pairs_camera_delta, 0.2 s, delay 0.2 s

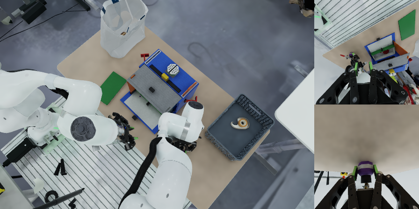R 122 253 1135, -13 72 68, 97 23 -6, 50. L -104 126 891, 28 17 94, -34 -90 27, 37. Camera 1183, 0 -29 -96

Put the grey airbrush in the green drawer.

R: position x=-16 y=-16 z=-49 rotation rx=+0.0 ry=+1.7 rz=+5.5 grip=-40 | L: rotation rx=-0.1 ry=+0.0 rz=+0.0 grip=+1
